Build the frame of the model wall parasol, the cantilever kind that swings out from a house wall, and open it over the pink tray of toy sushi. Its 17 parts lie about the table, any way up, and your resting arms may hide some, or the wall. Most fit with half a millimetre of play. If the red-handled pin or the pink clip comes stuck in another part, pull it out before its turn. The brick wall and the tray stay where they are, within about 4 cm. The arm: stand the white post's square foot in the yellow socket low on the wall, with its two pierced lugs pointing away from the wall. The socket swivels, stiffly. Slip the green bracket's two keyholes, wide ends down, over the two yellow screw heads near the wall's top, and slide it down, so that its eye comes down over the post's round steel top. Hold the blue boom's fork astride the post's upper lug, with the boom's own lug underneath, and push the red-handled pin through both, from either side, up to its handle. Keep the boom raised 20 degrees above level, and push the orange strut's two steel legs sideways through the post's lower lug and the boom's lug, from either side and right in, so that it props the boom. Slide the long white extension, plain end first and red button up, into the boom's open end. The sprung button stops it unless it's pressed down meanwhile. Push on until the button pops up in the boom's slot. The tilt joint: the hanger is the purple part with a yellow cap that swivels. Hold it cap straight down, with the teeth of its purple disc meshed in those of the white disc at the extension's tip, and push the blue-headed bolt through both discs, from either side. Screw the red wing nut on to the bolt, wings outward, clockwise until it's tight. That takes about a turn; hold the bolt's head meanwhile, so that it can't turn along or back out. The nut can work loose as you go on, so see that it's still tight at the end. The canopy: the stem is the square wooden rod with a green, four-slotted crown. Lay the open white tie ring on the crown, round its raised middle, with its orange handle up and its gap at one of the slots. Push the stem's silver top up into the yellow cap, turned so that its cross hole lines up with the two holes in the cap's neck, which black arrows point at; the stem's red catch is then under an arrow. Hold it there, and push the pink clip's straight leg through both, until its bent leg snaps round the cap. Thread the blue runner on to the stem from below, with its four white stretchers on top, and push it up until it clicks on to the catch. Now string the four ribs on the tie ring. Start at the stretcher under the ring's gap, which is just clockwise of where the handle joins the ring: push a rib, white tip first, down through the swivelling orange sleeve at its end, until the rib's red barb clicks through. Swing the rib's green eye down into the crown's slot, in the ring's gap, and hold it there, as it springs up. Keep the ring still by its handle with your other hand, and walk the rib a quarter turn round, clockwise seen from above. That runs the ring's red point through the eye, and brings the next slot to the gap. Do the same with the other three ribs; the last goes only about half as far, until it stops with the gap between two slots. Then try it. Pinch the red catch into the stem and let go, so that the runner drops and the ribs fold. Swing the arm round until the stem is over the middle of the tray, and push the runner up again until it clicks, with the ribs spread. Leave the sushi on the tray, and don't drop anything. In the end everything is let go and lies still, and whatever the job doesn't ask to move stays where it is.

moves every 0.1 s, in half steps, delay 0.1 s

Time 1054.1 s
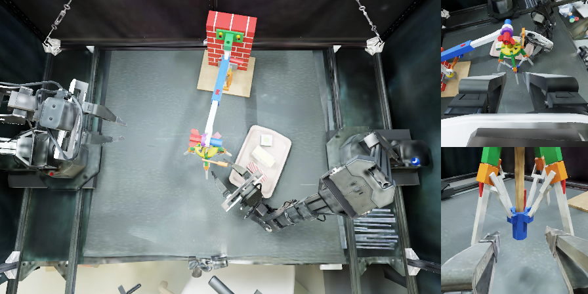C577 R502698284432497573573499568043 L452637293581559494517487598021

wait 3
R518492482 L520496484494506495500
R536484462 L540492468491510491500
R548470445498498502500 L555490452485512486500
R553458441496496502500 L560488442482514484500
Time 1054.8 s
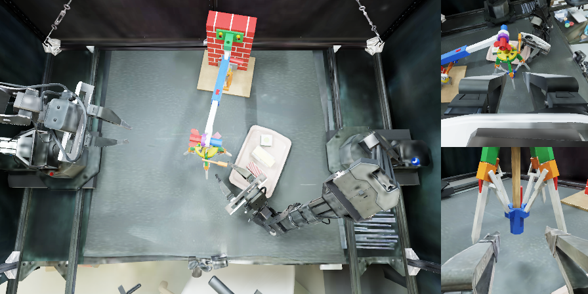C577 R507696278432497573573499568043 L458636289583555488520491598021

R549458453 L558484446482512484500
R553458459496498500500 L556486446480510484505
R556458462496498498500 L558486444478508484505
R561458460496498498500 L561486440478508484500
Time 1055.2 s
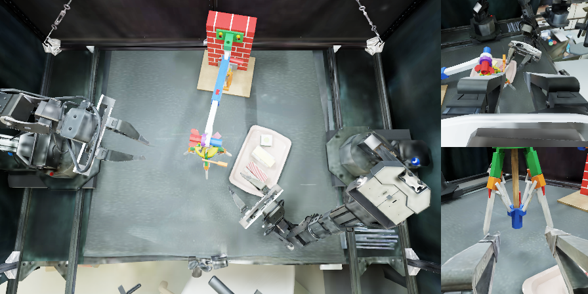C577 R516689270430499572572501570043 L468634279586545477526501597025

R539470474 L538490460485504490500
R543472478498498498500 L538494460485502490500
R552470479496498496500 L547490455479500486500
R565464471494496495500 L558492444473500485500
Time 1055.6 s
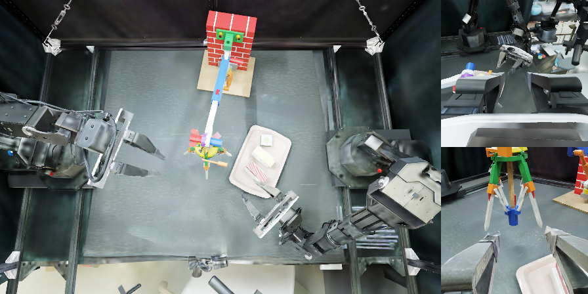C577 R525684266430501571571502570043 L477634271588536470528509595025

R547474477496496496500 L538494462483500490500
R548476485498496496500 L536504466483494492500
R558476488497496494500 L544506464481490490500
R572472482497496492500 L553510455477488489500
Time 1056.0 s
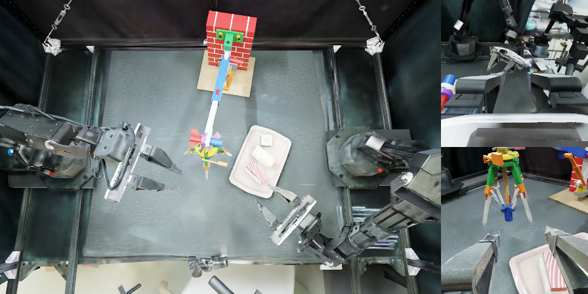C577 R534679262428505569569502572043 L485634264591527469526520594025

R550478485499496494500 L533508471485492492500
R547484491499496494500 L532520479486486497500
R553484498497498492500 L534530482486484497500
R541488496499496494500 L526532483490484499500
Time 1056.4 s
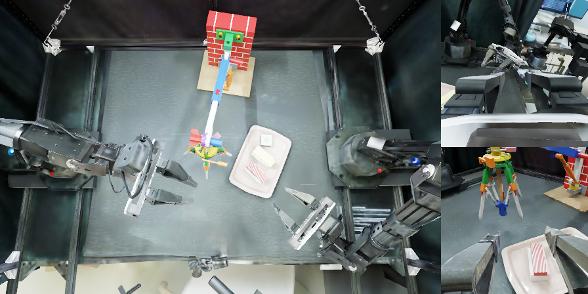C577 R544676260427509568568502573043 L493639259594521473520529594025

R537488494499496494500 L520532484490484501500
R536490500501498492500 L521548490487478505500
R542490500499496492500 L525562493489474505500
R540492498499494492500 L521564494494474503500
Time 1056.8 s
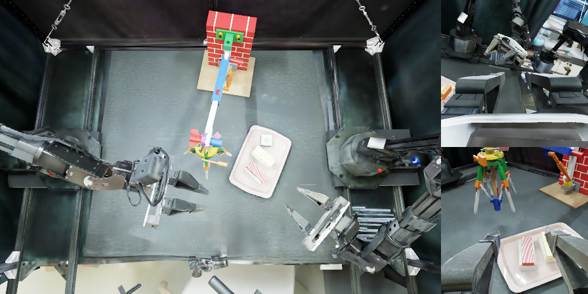C577 R551673260426512566566500575043 L498647256596522484508536593025

R524496499501496494500 L512566501498472504500
R510498501 L505572507499472506500
L501570512499472506500
L494572517503472506500
